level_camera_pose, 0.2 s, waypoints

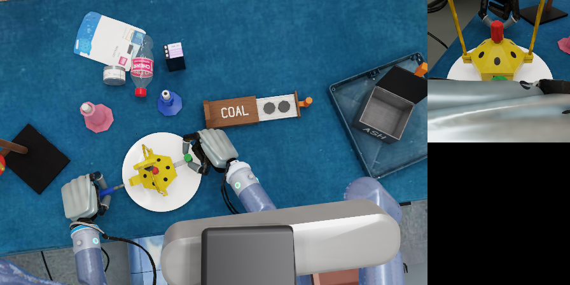R -63 1035 131, -81 50 -31, -36 1 93, 18, tips -32 86 128, -30 127 130, -28 83 92, -42 84 79, -72 97 92. L -276 1078 50, 47 86 19, -36 -1 93, 14, tips 15 85 121, 13 123 123, 15 85 84, 29 85 71, 58 99 87. Camera 1121, 0 99 16, 100 0 0
R484759283419550469464501593018t500500500i500500500m500500500r500500500l500500500 L431769262547586519464499593014t500500500i500500500m500500500r500500500l500500500

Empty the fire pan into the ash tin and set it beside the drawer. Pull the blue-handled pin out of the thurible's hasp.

R484759283419550469465500594000i500499500 L427772262547586518464499593000
